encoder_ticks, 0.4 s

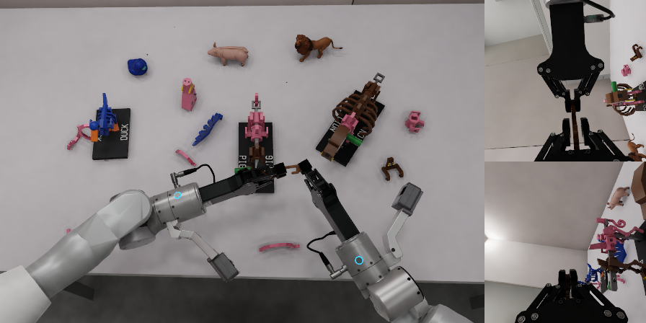R joints 7 52 -47 -116 125 -20 15, 445 -111 176, 87 48 11, 16 -7 -98, 5. L joints -38 43 66 -87 51 -25 25, 440 -69 172, 28 -95 11, 16 -7 -98, 15. Camera 156 -5 848, 41 0 -91, -3 -100 -1
2130,2635,1510,728,3465,1824,2217,5,1614,2533,2795,1058,2630,1762,2333,15

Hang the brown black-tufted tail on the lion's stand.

2130,2635,1510,728,3465,1824,2217,0,1630,2581,2793,1036,2633,1752,2362,15
